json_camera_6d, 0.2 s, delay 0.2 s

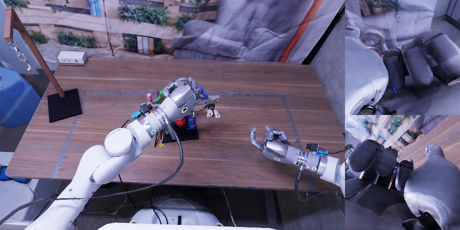R 327 50 819, -15 -79 59, 99 -9 13, 38, tips -52 -140 241, -48 -186 240, -19 -135 143, 4 -133 146, 21 -137 140. L 27 -102 717, -15 -80 58, 84 -41 -35, 44, tips -84 140 217, -85 197 218, -35 141 113, -14 141 110, 7 145 107. Camera 881, 0 -58 -81
{"right": {"position": [0.327, 0.050, 0.819], "rotation": [0.048, -0.602, -0.797, 0.988, -0.089, 0.126], "gripper": 0.038, "thumb": [-0.052, -0.140, 0.241], "index": [-0.048, -0.186, 0.240], "middle": [-0.019, -0.135, 0.143], "ring": [0.004, -0.133, 0.146], "little": [0.021, -0.137, 0.140]}, "left": {"position": [0.027, -0.102, 0.717], "rotation": [-0.518, -0.438, -0.735, 0.842, -0.410, -0.349], "gripper": 0.044, "thumb": [-0.084, 0.140, 0.217], "index": [-0.085, 0.197, 0.218], "middle": [-0.035, 0.141, 0.113], "ring": [-0.014, 0.141, 0.110], "little": [0.007, 0.145, 0.107]}}

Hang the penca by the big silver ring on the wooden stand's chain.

{"right": {"position": [0.327, 0.050, 0.819], "rotation": [0.048, -0.602, -0.797, 0.988, -0.089, 0.127], "gripper": 0.041, "thumb": [-0.052, -0.140, 0.241], "index": [-0.048, -0.186, 0.240], "middle": [-0.019, -0.135, 0.143], "ring": [0.004, -0.133, 0.146], "little": [0.021, -0.137, 0.140]}, "left": {"position": [0.026, -0.108, 0.711], "rotation": [-0.526, -0.423, -0.738, 0.837, -0.410, -0.362], "gripper": 0.000, "thumb": [-0.084, 0.140, 0.217], "index": [-0.086, 0.197, 0.218], "middle": [-0.035, 0.141, 0.113], "ring": [-0.014, 0.141, 0.109], "little": [0.007, 0.145, 0.107]}}
